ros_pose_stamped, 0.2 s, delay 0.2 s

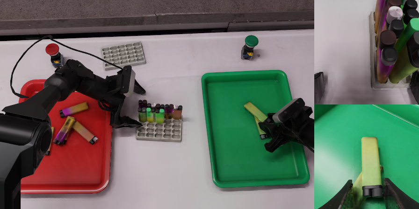R 333 -311 31, 57 46 -67, 61 -79 -2, 34. L 398 27 21, -12 -71 -70, -99 13 4, 100. Camera -2 0 871, 43 -2 -90, -6 -100 0
right_pose: {position: {x: 0.3334, y: -0.3108, z: 0.0307}, orientation: {x: -0.867, y: -0.294, z: -0.378, w: 0.139}}
right_gripper: {position: 0.0337}
left_pose: {position: {x: 0.3979, y: 0.0267, z: 0.0205}, orientation: {x: 0.614, y: -0.686, z: 0.244, w: 0.303}}
left_gripper: {position: 0.0995}

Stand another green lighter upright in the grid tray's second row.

right_pose: {position: {x: 0.3381, y: -0.3130, z: 0.0237}, orientation: {x: -0.868, y: -0.303, z: -0.370, w: 0.133}}
left_pose: {position: {x: 0.3961, y: 0.0286, z: 0.0177}, orientation: {x: 0.611, y: -0.694, z: 0.235, w: 0.301}}
left_gripper: {position: 0.0997}
